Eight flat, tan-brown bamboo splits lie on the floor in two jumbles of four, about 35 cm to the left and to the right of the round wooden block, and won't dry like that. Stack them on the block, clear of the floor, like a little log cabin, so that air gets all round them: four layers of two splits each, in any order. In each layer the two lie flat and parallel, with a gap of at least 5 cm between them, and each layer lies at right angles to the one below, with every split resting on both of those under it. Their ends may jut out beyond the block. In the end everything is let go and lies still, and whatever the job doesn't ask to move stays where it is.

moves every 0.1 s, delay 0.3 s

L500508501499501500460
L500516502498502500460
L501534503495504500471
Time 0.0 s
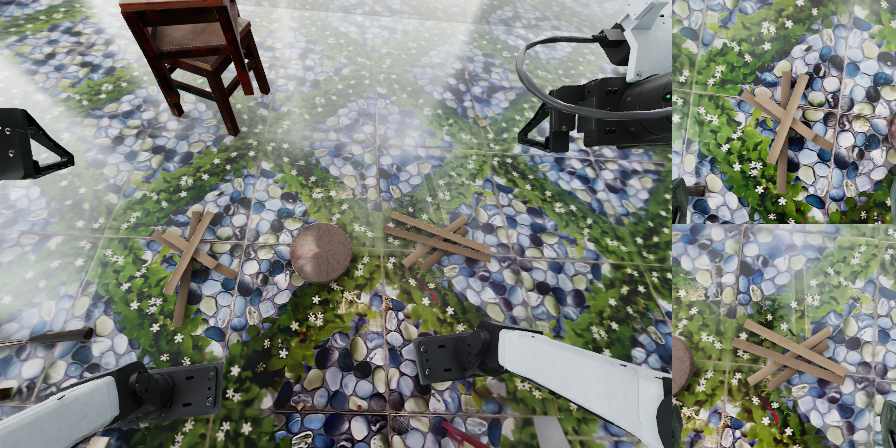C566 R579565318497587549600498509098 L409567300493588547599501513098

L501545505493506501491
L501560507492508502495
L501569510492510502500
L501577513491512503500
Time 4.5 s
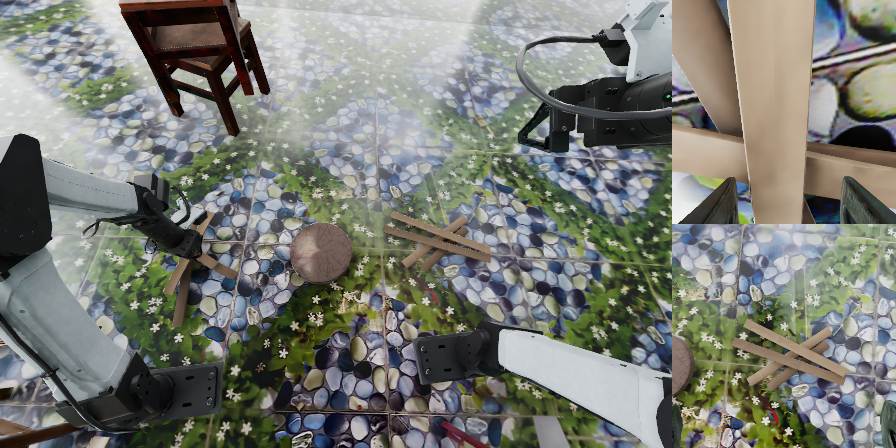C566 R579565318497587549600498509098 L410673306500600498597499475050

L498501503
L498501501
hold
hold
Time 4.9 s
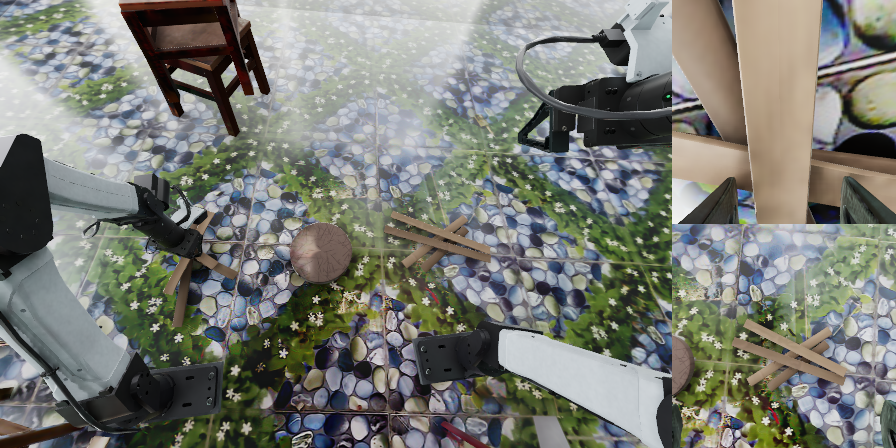C566 R579565318497587549600498509098 L410673308500600500597500475050

hold
hold
hold
hold
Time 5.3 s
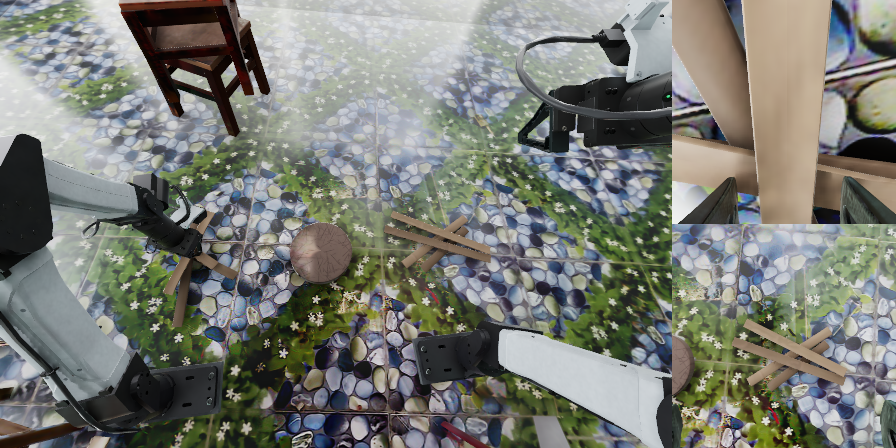C566 R579565318497587549600498509098 L410673308500600500597500475050

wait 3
R500500500500500500460 L501500499500500500460
R500500500500500500460 L501500499500500500460
R500500500500500500471 L501500499500500500469
R500500500500500500491 L501500499500500500477
R500500500500500500495 L501500499500500500477
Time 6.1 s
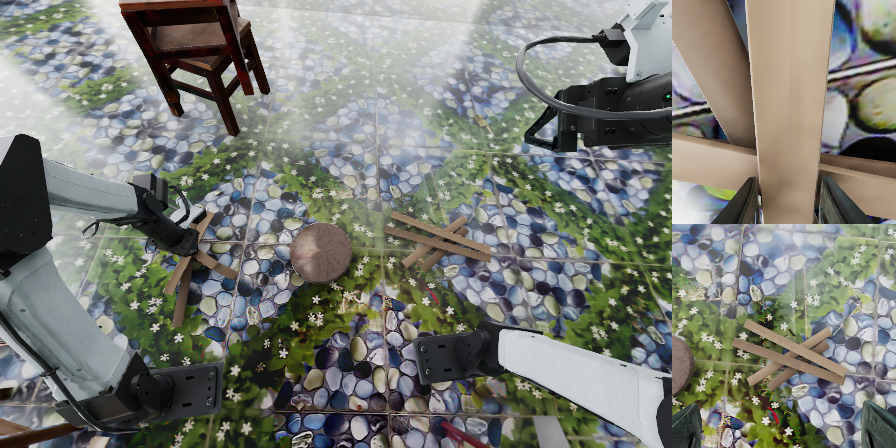C566 R579565318497587549600498509059 L410673308500600500597500476024

L501500499500500500477
hold
hold
R500507500499498499500 L501494499
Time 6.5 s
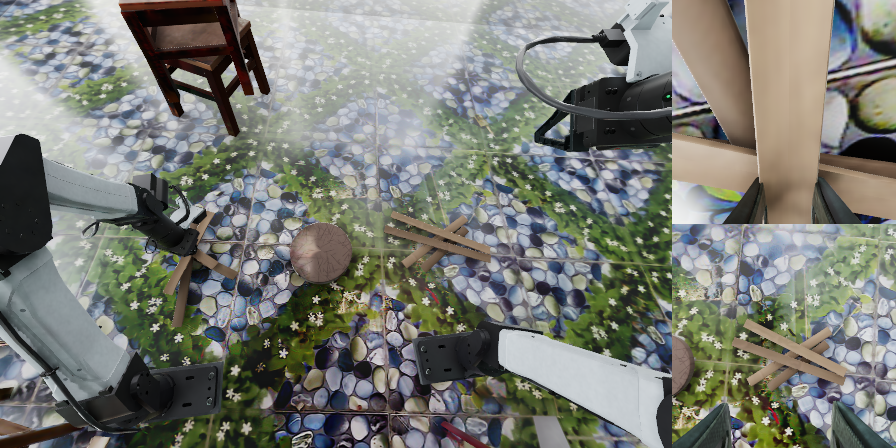C566 R579565318497587549600498509050 L410673308500600501597500476024

R500515501498495499500 L501487499
R499532501496489497500 L502471499
R499542502496485496500 L502456500
R497555503495478494500 L524454504501498501490
R497563506495474493500 L546460505501496501490
R497569508495470493500 L566476502500495500490
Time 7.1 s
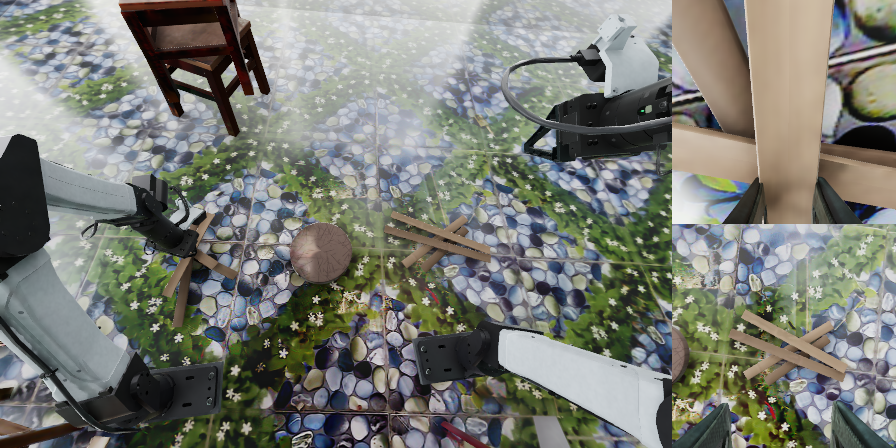C566 R579575317496590542599497516050 L410670306500600499597499476024

R497570509496469493500 L572487497498492500490
R497571512496468493500 L569491497499488500490
R497573512495467493500 L567490501501486500490
R497574512495467493500 L568490504502485500490
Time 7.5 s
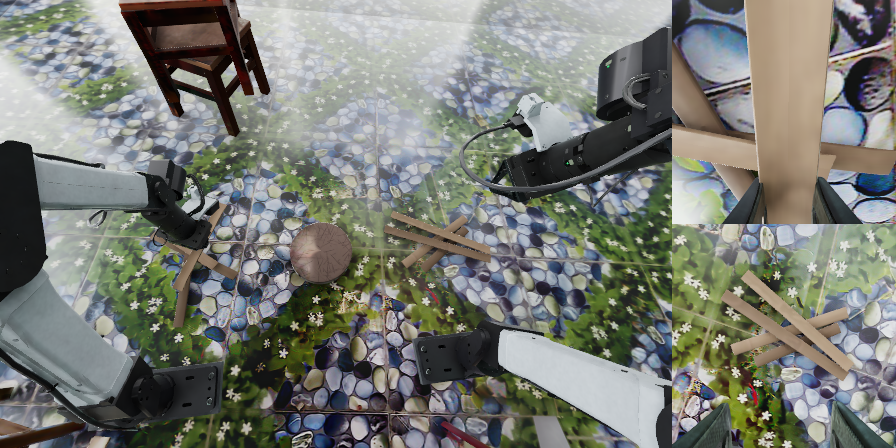C566 R578599316492595530591495540050 L428662308500600500596500473024

R498575511495467492500 L569490507502485500490
R498575511495467492500 L570492510502485500490
R498576510494467492500 L570496508501485500490
R500576509494467491500 L569500503499485500490
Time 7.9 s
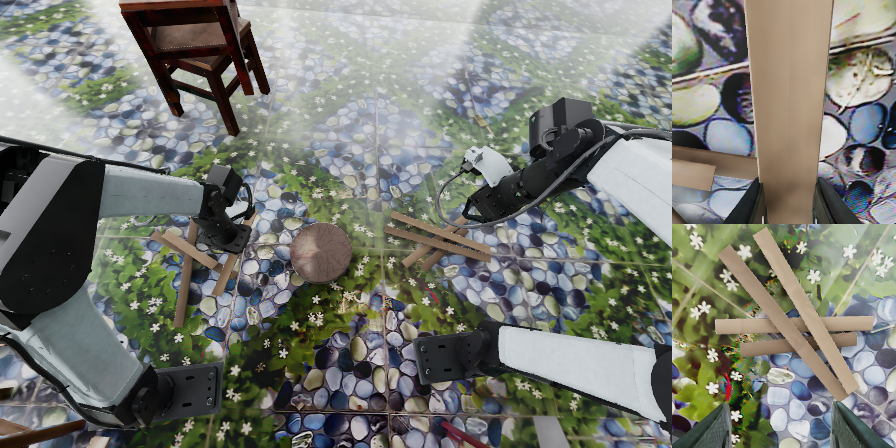C566 R578624317490598517575496566050 L450660306499600500598501480024

R500577508494467491500 L568502500499485501490
R501567505495471492500 L559505501499486501490
R501557504496474493500 L549507500499488501490
R502538503497481494500 L529509500499489501490
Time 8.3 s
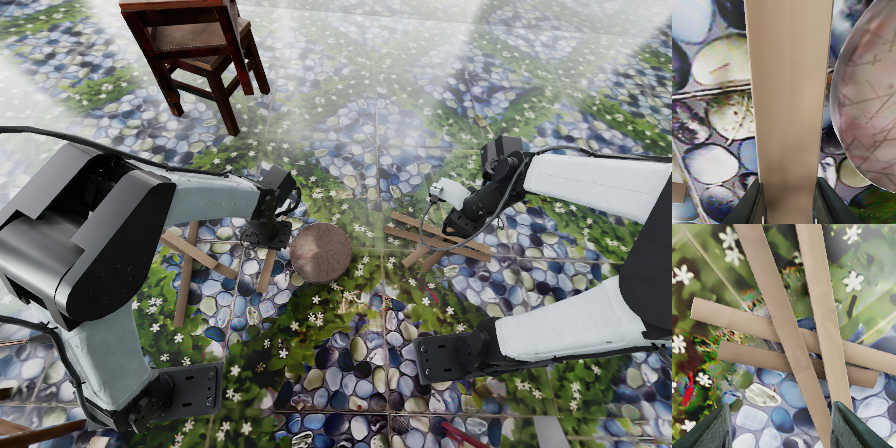C566 R577650319493600505551499586050 L474661308500600501599500487024

R501526502498486496500 L516509500499491501490
R500513500498491497500 L506504501499493501490
R500506499498494498500 L505500503500496500490
R500503497497496499500 L505497505
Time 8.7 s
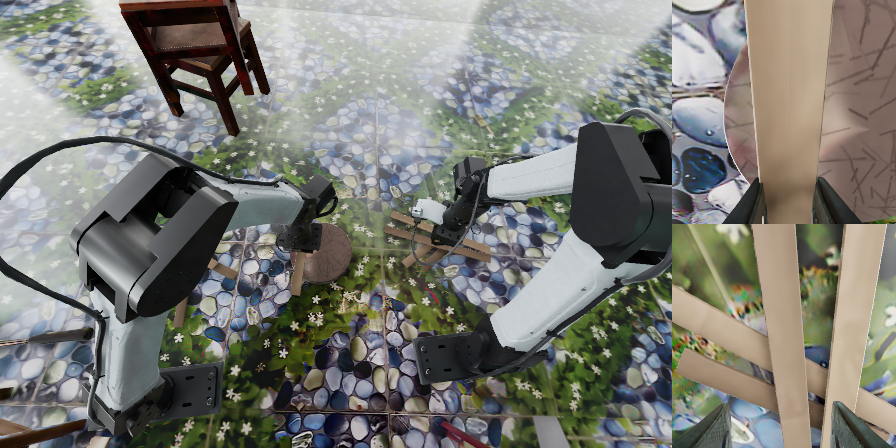C566 R578665320498600500533500594050 L486665307500600500600500495024

R499502495497497499500 L505496506
R499502494496498499500 L505496505
R499503493496498499500 L505496505
R499503493496499500500 L504497504
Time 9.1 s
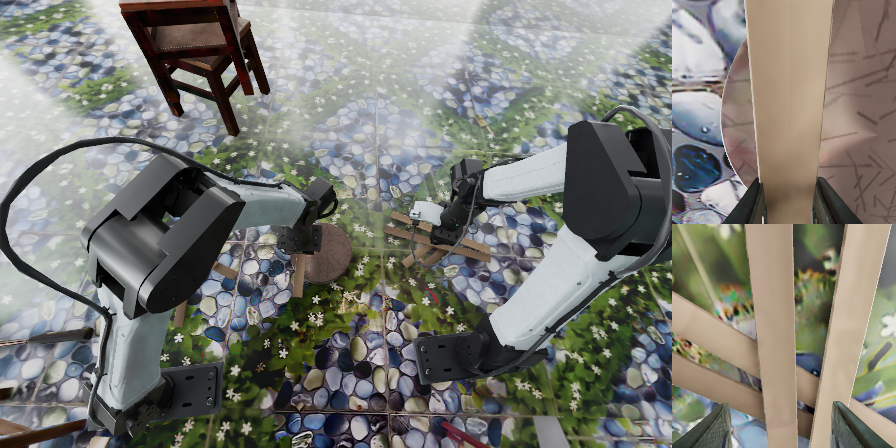C566 R578666321499600502529498596050 L486666307499600499600501497024

R499502493496499500500
R499501494497500500500
R499500496 L499501498
R499500497 L499501498
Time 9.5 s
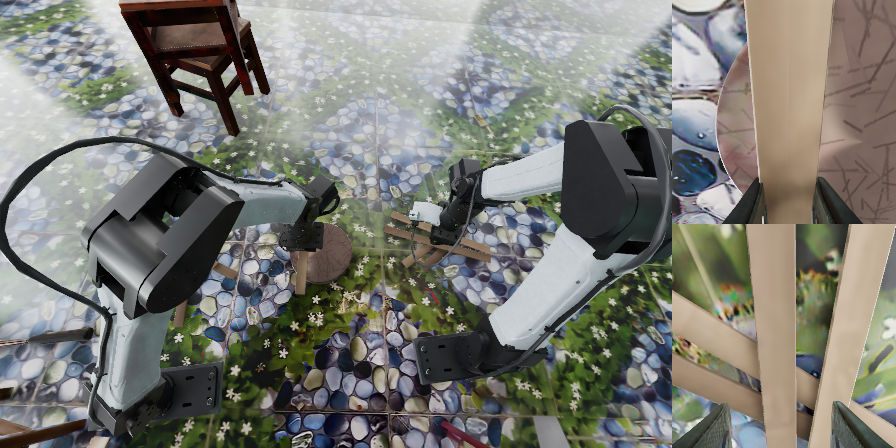C566 R578667321500600500528500596050 L488664309500600501600500498024

hold
hold
hold
hold
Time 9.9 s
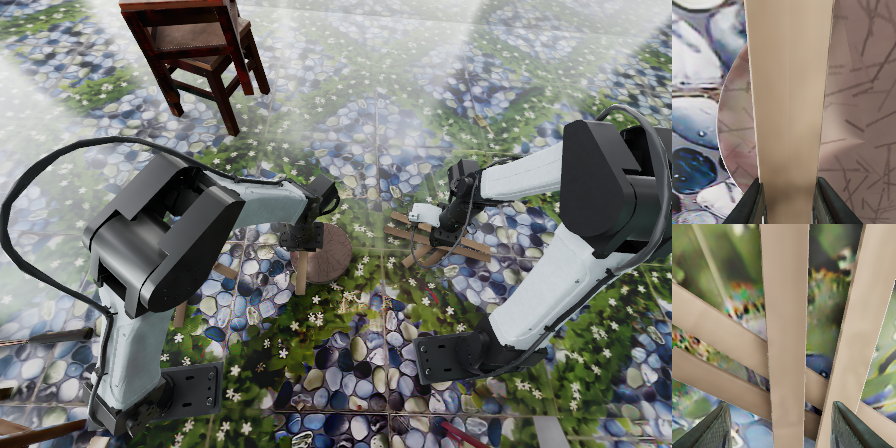C566 R578667320500600499528501596050 L487665309500600500600500499024

R503509501500500500494 L500505501
R505517501500500500494 L501509502
R507522503 L501511502
R507518506 L502510504
R507513509504500500500 L504506506
R506510511505500500500 L504504508503500498490
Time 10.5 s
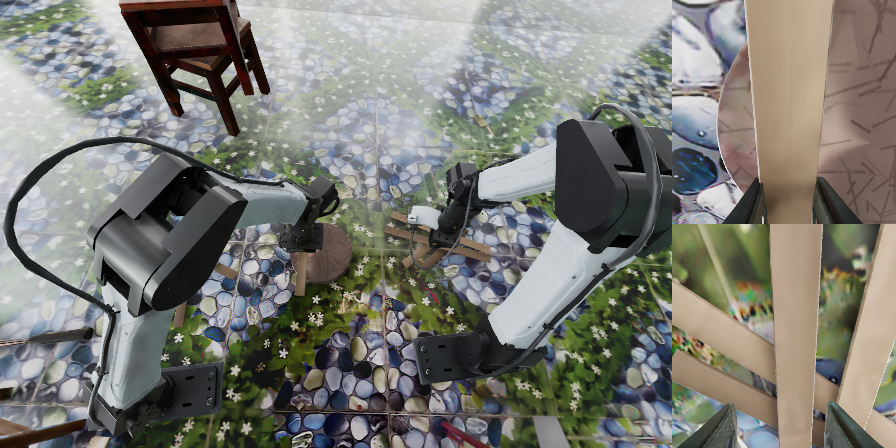C566 R577671318500600495527505596044 L487667308498600498600502499024

R505510510504500500500 L504504507503500499490
R505510508503500500500 L504504507
R505509508503500500500 L504504507
R504508508503500500500 L503504506
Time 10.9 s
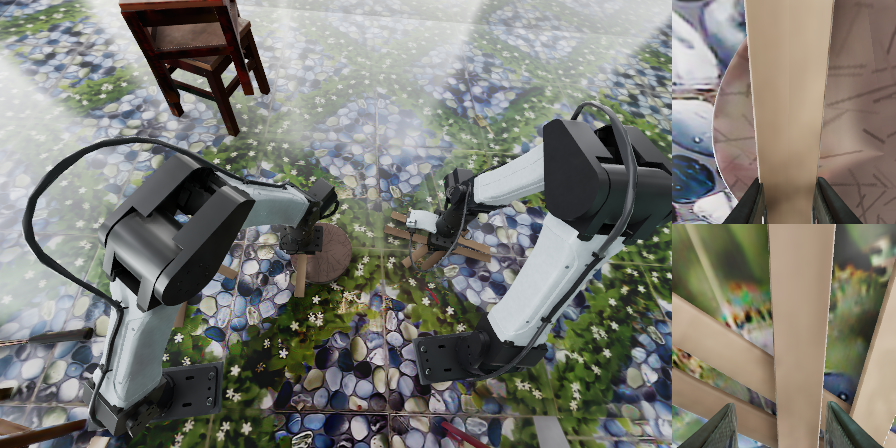C566 R578675318500600496527504596044 L487669308498600498600502499024

R504508508503500500500 L503504506
R503506507503500500500 L503502506
R503503506503500500500 L502502505
R504501506503500500500 L502500505
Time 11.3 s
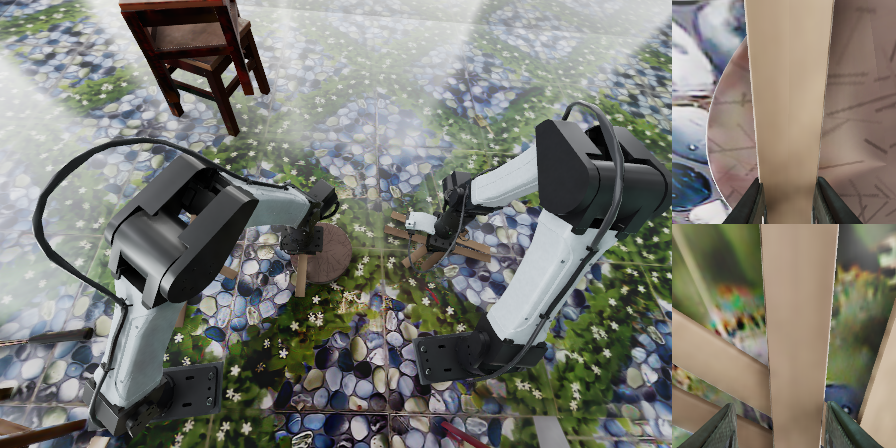C566 R579678318500600496528504596044 L487670308498600498600502499024

R503501506 L502500505
R503501505 L502500505
R503501504 L502500505
R503501504 L502500504
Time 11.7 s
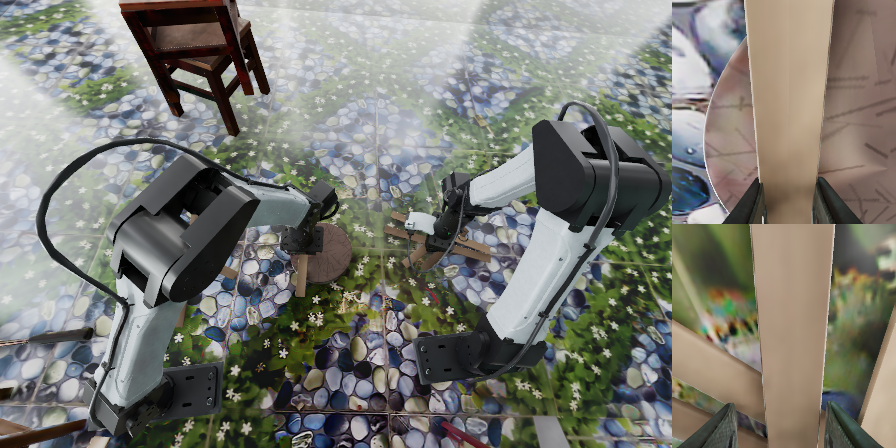C566 R579679319500600497527503596044 L487671308498600499600502499024

R502501502 L501500503
L500500502
hold
hold
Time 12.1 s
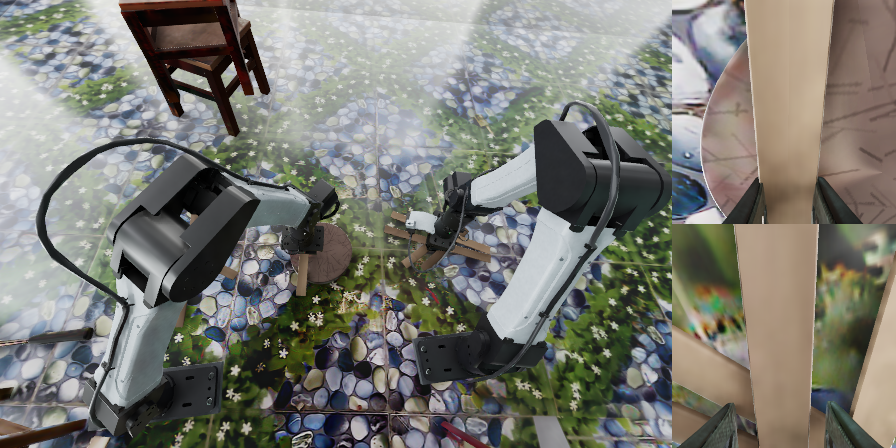C566 R580679320500600498528502596044 L488671309499600500600501499024

hold
hold
R499500499500500500460 L500500500500500500526
R499500499500500500460 L500500500500500500526
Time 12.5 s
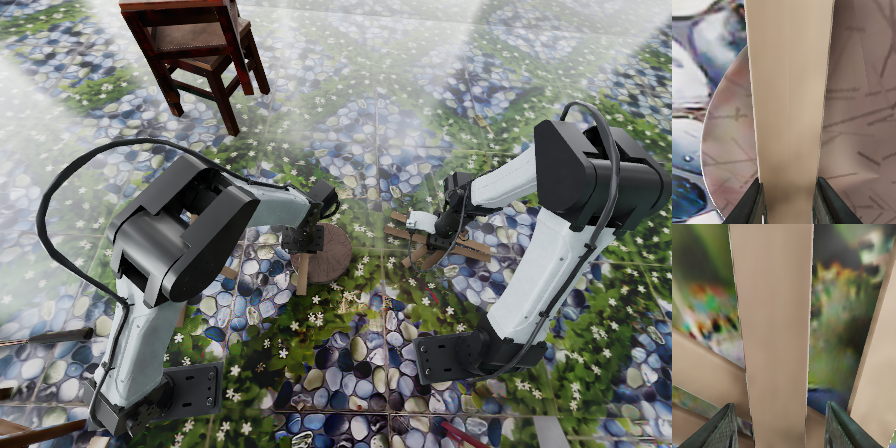C566 R580679320500600499527501596044 L487671309499600501600501499024

R499500499500500500476 L500500500500500500522
R499500499500500500477
R500500499500500500477
hold
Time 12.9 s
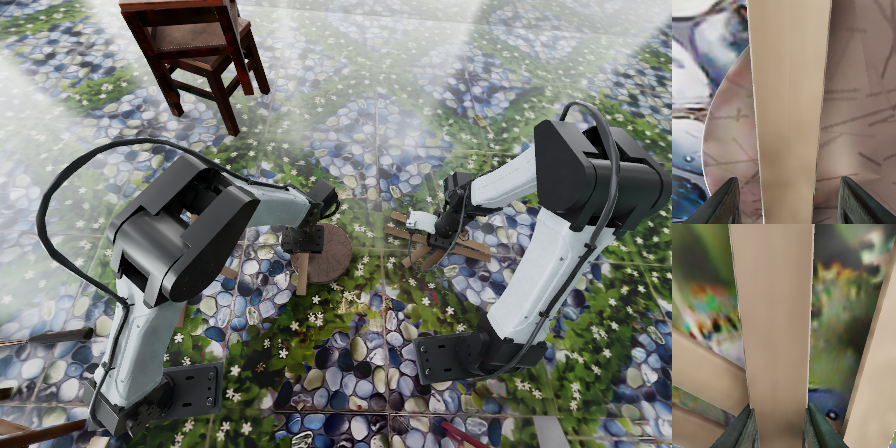C566 R580679320500600499527501596024 L487671309499600501600501499049

R500493499 L500492500
R500485499 L500485500
R499468499500501500490 L491471500500496500500
R498452500500502500490 L482458500500492499500
R478444500500515500490 L458456501501483499500
R458447495499528500490 L435462501501474499500
R436463489497538501490 L416478498499468500500
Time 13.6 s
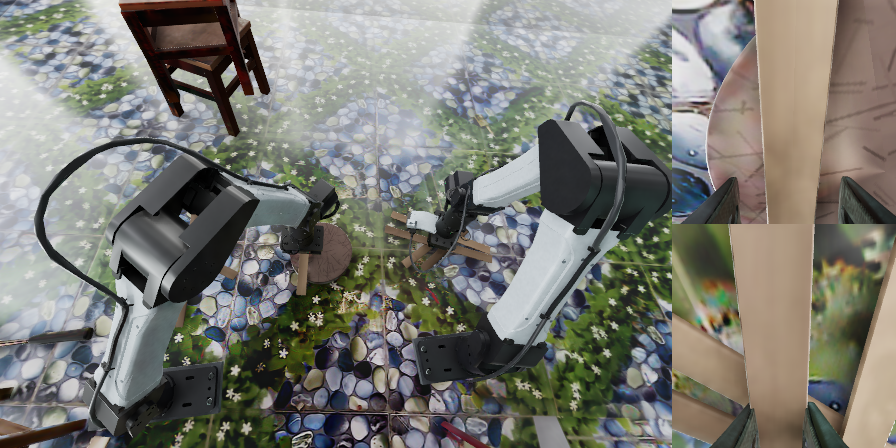C566 R580673320500600499527501596024 L487668309498600500600502500049

R427476487497545501490 L413489497498467500500
R427486488498550501490 L418493498500468499500
R427489492499554500490 L422492501502469499500
R426491497501555500490 L424491503504469498500
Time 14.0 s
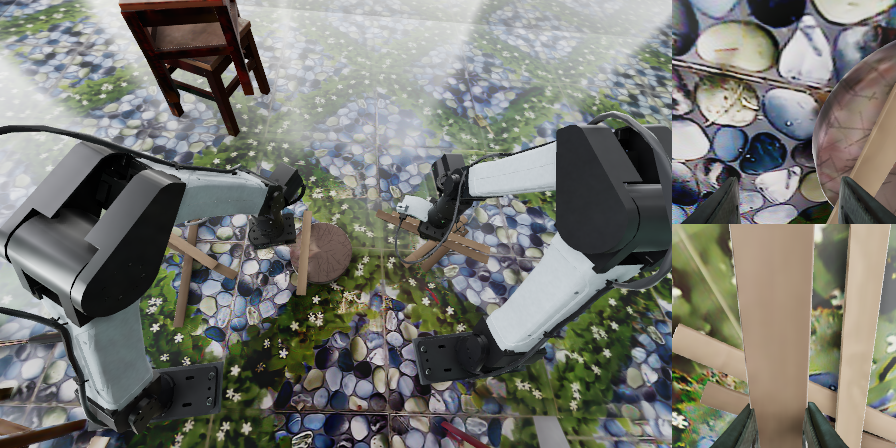C566 R562662319500600499548501588024 L463660309498600498595503530049

R425494498501556500490 L423491504504470499500
R426500494499556500490 L422494502504470499500
R428504492498556500490 L423496501503470499500
R440509494499551500490 L434500499503474499500
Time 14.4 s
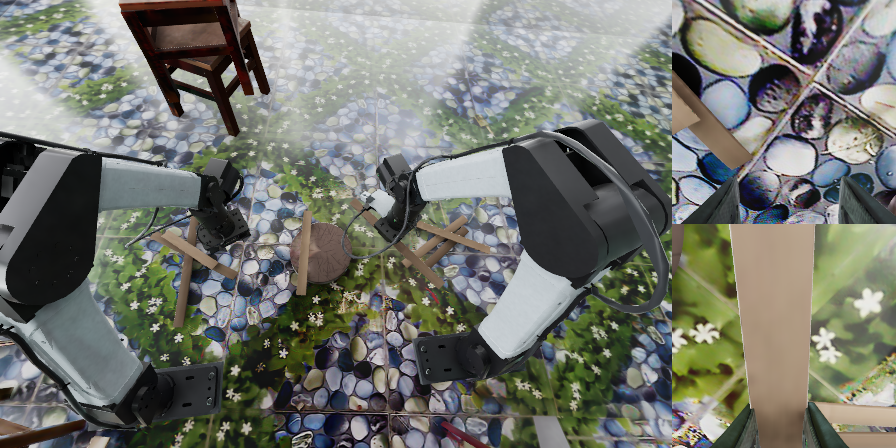C566 R537660316500600500580500560024 L436660309498600497579503561049

R451512495499545500490 L446505499502479500500
R472513497499535499490 L468509501502486499500
R485512500499527499490 L482513502501490499500
R495506502500518500490 L493509501501495499500
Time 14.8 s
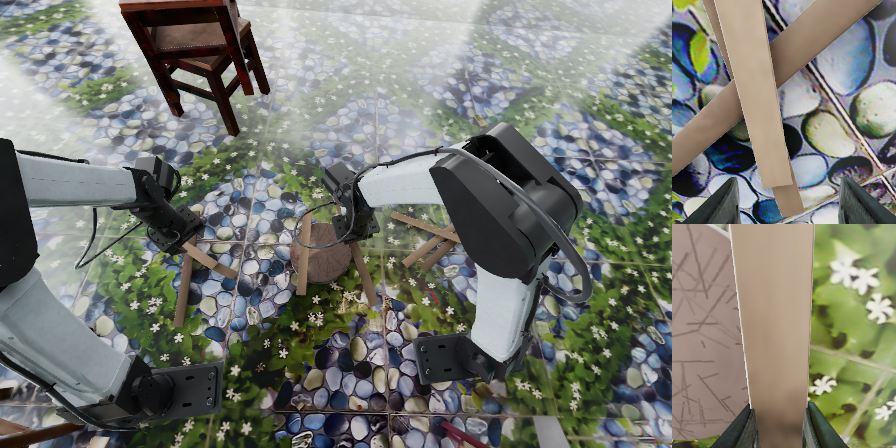C566 R515663313499600499598501521024 L412660309499600499556502583049

R496501504501511500490 L497503502501497499500
R495497506502507501490 L497499503
R495497506502504501490 L498499502
R495497506502503501490 L498499501
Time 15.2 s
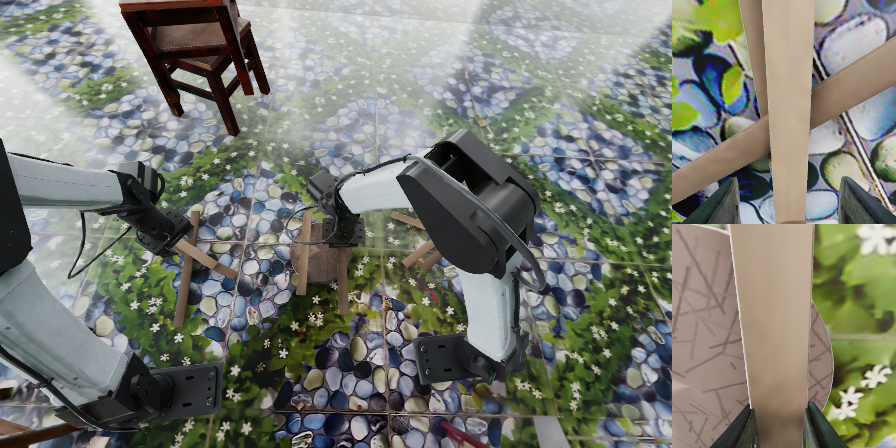C566 R512667312501600497600499502024 L409664309499600498550502586049

R495497506502502501490
R496497506
R498498504
hold
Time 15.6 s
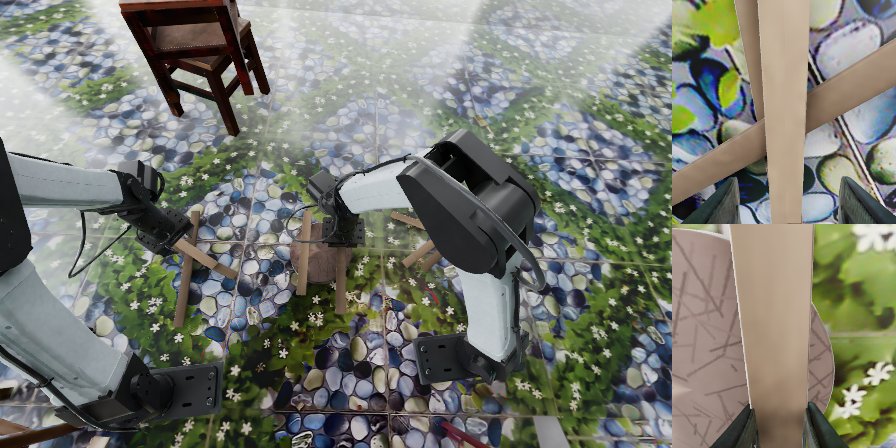C566 R512667312500600497600500499024 L408664309499600499550501587049

hold
hold
hold
hold
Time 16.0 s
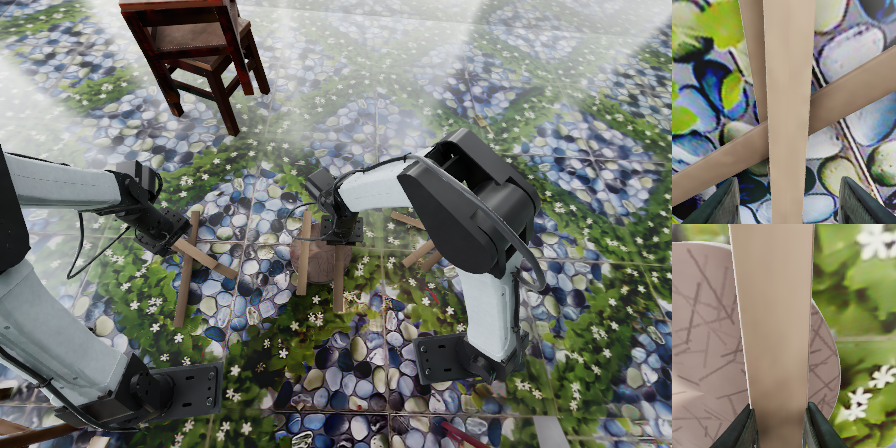C566 R511666313500600498600500498024 L408664309500600499549501587049

hold
R500505501 L500508500501500500500
R500509502 L500516500502501499500
R499512503 L500521499503501499500
R500511502 L501521496
